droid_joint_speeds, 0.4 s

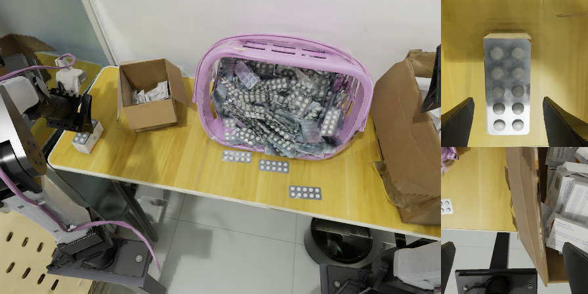R joints -12 85 110 -87 -4 -9, 276 -359 313, 47 -2 -88, -3 -100 1, 87. L joints 33 92 59 -31 20 34, 312 464 76, 53 -7 -85, -11 -99 2, 56. Camera -121 17 716, 54 7 -84, 12 -99 0

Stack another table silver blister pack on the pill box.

[0.00, 0.00, 0.00, 0.00, 0.00, 0.00, 0.00, -0.07, -0.14, 0.17, -0.21, -0.04, -0.06, 0.35]
